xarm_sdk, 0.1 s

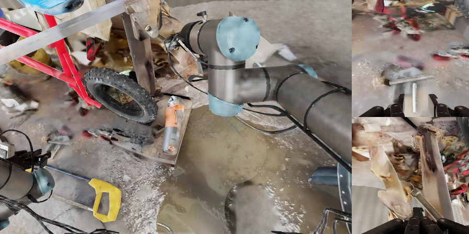R 607 12 419, 71 41 -57, -50 87 0, 0. L 352 532 70, 61 -18 -77, -29 -96 0, 40. Camera 79 -2 850, 50 1 -87, 1 -100 -1
right.set_servo_cartesian([606.9, 11.8, 418.5, 179.9, 55.2, -150.3])
right.set_gripper_position(4)
left.set_servo_cartesian([351.6, 532.5, 70.2, -179.9, -39.9, -16.8])
left.set_gripper_position(385)

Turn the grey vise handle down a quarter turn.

right.set_servo_cartesian([595.2, 28.3, 399.7, 179.7, 55.0, -150.2])
right.set_gripper_position(5)
left.set_servo_cartesian([351.6, 532.5, 70.3, -179.8, -40.0, -16.8])
